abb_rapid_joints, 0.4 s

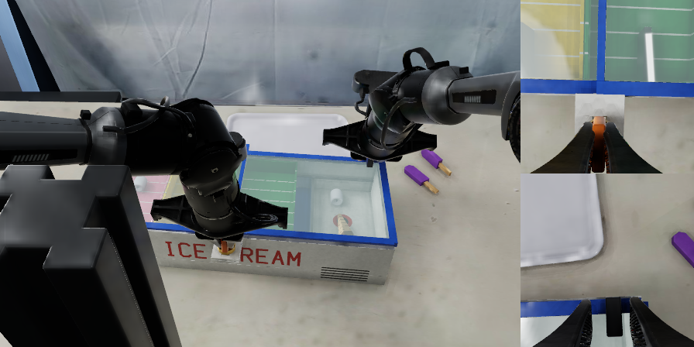R joints 17 104 -65 -24 26 40, 435 -210 116, 56 -4 -83, -7 -100 0, 25. L joints -58 103 -73 14 56 -59, 249 11 117, 29 -3 -96, -7 -100 1, 8. Camera -157 -48 592, 75 2 -66, 3 -100 0
T_ROB_R: MoveAbsJ [17.1,104.5,-65.1,-24.3,26.0,40.4], vmax, fine, tool0;
T_ROB_R: g_MoveTo 25.1;
T_ROB_L: MoveAbsJ [-58.0,102.8,-73.0,14.0,56.2,-59.0], vmax, fine, tool0;
T_ROB_L: g_MoveTo 7.8;

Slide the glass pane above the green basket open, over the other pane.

T_ROB_R: g_MoveTo 24.2;
T_ROB_L: MoveAbsJ [-57.8,102.8,-73.8,13.9,57.1,-58.9], vmax, fine, tool0;
T_ROB_L: g_MoveTo 0.0;
